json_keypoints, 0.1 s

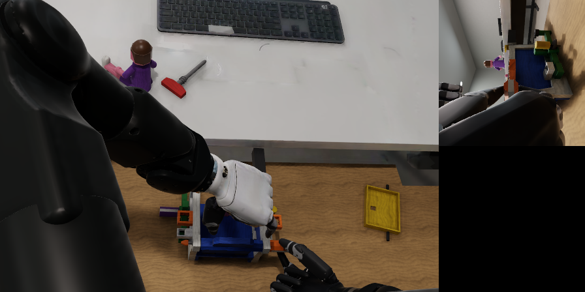R 341 -24 -27, 88 48 1, 0 1 -100, 16, tips -22 94 166, -23 134 173, -27 102 120, -46 104 116, -64 103 111. L 331 56 36, -3 -4 -100, 0 -100 4, 74, tips -7 74 167, -7 161 176, 7 99 121, 26 105 118, 44 109 116. Camera 8 192 713, 57 -13 -81, -2 -99 14
{"right": {"points": [235.3, -81.6, -27.9, 340.6, -24.3, -8.9, 340.6, -23.9, -45.4], "thumb": [-21.6, 93.7, 165.8], "index": [-22.6, 133.7, 173.3], "middle": [-27.0, 101.9, 120.4], "ring": [-45.6, 104.1, 115.9], "little": [-63.9, 102.5, 111.1]}, "left": {"points": [334.7, 60.3, 156.1, 330.4, 8.7, 38.1, 330.8, 102.7, 34.5], "thumb": [-6.8, 73.9, 166.8], "index": [-7.0, 161.0, 176.0], "middle": [6.6, 99.2, 121.5], "ring": [25.7, 105.5, 118.1], "little": [44.3, 108.6, 115.6]}}

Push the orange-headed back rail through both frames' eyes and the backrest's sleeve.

{"right": {"points": [235.5, -82.1, -27.8, 340.6, -24.5, -6.6, 340.6, -24.0, -47.8], "thumb": [-21.6, 93.5, 165.9]}, "left": {"points": [338.3, 71.1, 159.2, 335.3, 33.4, 41.2, 331.8, 95.3, 37.8], "thumb": [-6.4, 79.1, 166.6], "index": [-6.1, 153.8, 176.7], "little": [44.3, 108.6, 115.7]}}
